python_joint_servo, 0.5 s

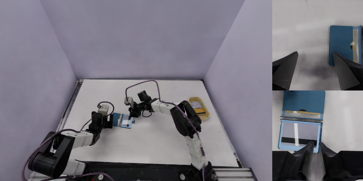R joints 35 128 87 -10 -39 -35, 380 68 27, 5 80 -60, 100 -9 -3, 11. L joints -15 82 20 31 -10 -1, 336 246 36, 85 -5 -52, -11 -99 -9, 85. Camera -121 20 857, 66 1 -75, 0 -100 -1
right.servo_j([0.606, 2.231, 1.521, -0.172, -0.674, -0.608])
right.gripper.move(0.011)
left.servo_j([-0.261, 1.438, 0.352, 0.535, -0.176, -0.011])
left.gripper.move(0.085)

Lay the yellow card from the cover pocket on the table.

right.servo_j([0.605, 2.183, 1.569, -0.255, -0.678, -0.603])
right.gripper.move(0.010)
left.servo_j([-0.250, 1.491, 0.310, 0.632, -0.160, 0.010])
